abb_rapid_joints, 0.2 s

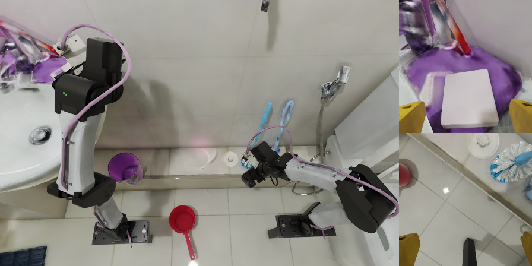R joints 37 85 36 -24 0 0, 217 -187 252, 23 17 -96, 60 -80 0, 91. L joints -22 105 151 -86 -61 -36, 362 357 737, 67 67 -31, 70 -71 -2, 72. Camera -81 46 1185, 47 -1 -88, -3 -100 -1
T_ROB_R: MoveAbsJ [37.1,85.1,35.7,-23.9,0.1,-0.1], vmax, fine, tool0;
T_ROB_R: g_MoveTo 90.5;
T_ROB_L: MoveAbsJ [-22.2,105.2,151.0,-86.4,-61.1,-35.8], vmax, fine, tool0;
T_ROB_L: g_MoveTo 71.6;

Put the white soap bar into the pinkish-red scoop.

T_ROB_R: g_MoveTo 91.1;
T_ROB_L: MoveAbsJ [-19.1,101.3,141.6,-79.7,-55.7,-33.0], vmax, fine, tool0;
T_ROB_L: g_MoveTo 71.2;
